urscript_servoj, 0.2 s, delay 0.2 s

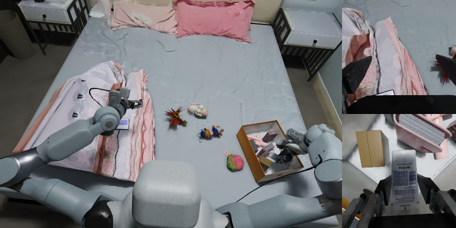R joints -82 -44 6 84 66 1 -59, 381 -559 82, 7 11 -99, 87 -48 1, 45. L joints 112 21 -100 -123 -139 30 -56, 551 226 286, 82 -8 -57, -11 -99 -1, 101. Camera -95 -9 1115, 56 3 -83, 8 -100 2
servoj([-1.4342, -0.7667, 0.0964, 1.4589, 1.1438, 0.0244, -1.0273]) # right
rq_move(143) # right
servoj([1.9528, 0.3619, -1.7433, -2.1546, -2.4250, 0.5226, -0.9789]) # left
rq_move(0) # left

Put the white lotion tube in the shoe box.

servoj([-1.4987, -0.7144, 0.1265, 1.4660, 1.1200, 0.0177, -0.9629]) # right
rq_move(255) # right
